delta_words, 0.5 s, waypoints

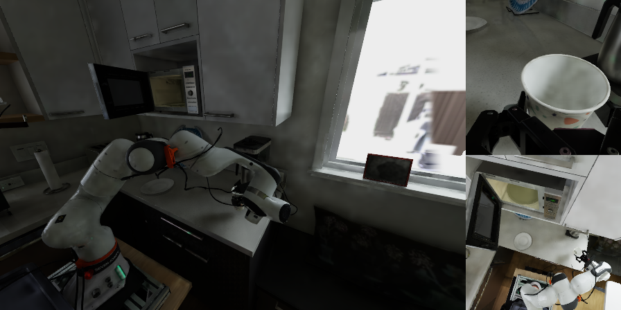R 29 524 737, -44 35 82, 88 -1 48, 81. Camera 648, -1 36 93, 100 2 0

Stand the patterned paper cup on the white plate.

R left 97 up 5 away 37 tipnear 1 ccw 1
